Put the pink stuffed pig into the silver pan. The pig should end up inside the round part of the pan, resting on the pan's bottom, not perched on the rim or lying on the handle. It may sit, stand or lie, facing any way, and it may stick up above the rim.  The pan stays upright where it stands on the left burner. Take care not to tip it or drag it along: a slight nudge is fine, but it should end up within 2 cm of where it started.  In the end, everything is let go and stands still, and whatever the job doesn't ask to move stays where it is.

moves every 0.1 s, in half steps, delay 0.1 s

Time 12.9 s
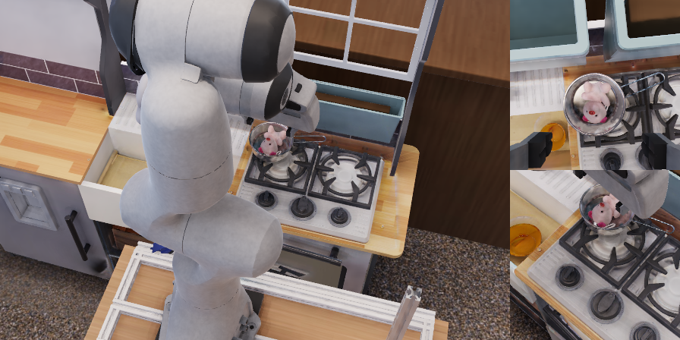C555 R509772469501600503593501463079e486636395

R494478481
R499494494
hold
hold
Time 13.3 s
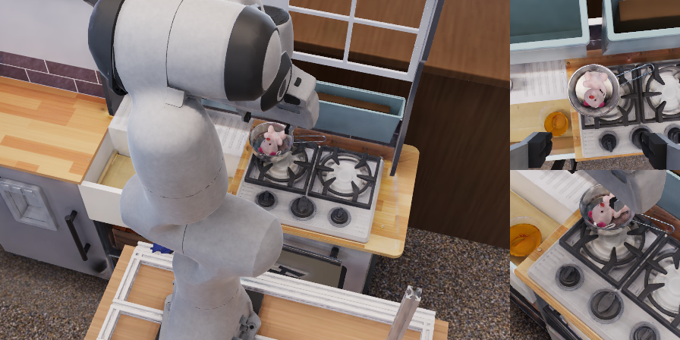C555 R508767466499600500593500463079e482635387

hold
hold
hold
hold
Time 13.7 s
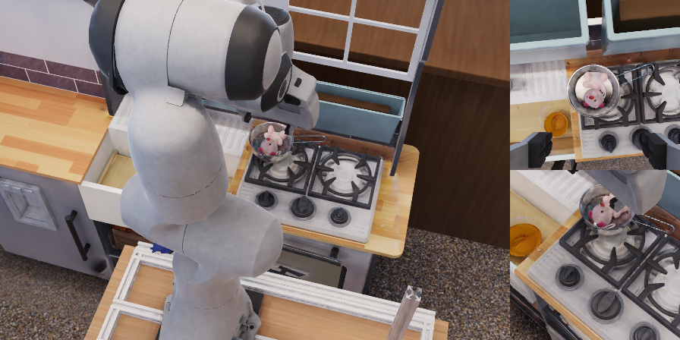C555 R508767466500600500593500463079e482635388

hold
hold
hold
hold
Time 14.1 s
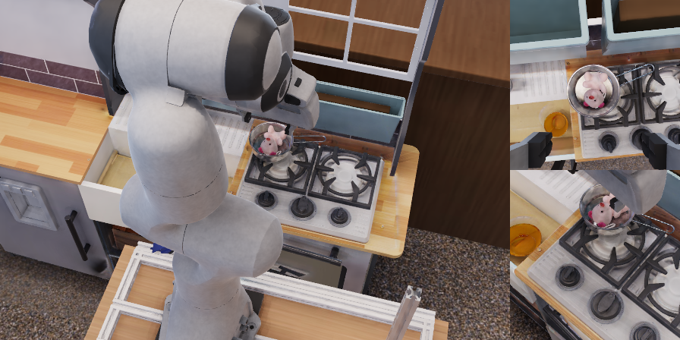C555 R508767466500600500593500463079e482635388

hold
hold
hold
hold
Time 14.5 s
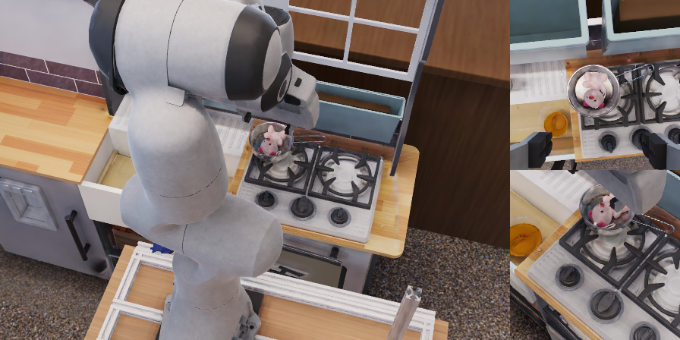C555 R508767466500600500593500463079e482635388

done
